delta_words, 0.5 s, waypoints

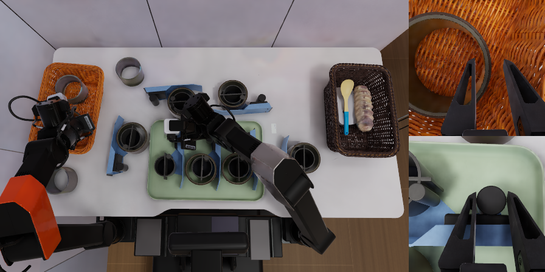R -109 788 161, -75 66 -2, -3 -1 100, 26. L -397 773 209, -17 84 51, 95 0 32, 25. Camera 847, -1 98 20, 100 1 0

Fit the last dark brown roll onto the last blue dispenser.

R close 26 L down 9 tipnear 1 close 1
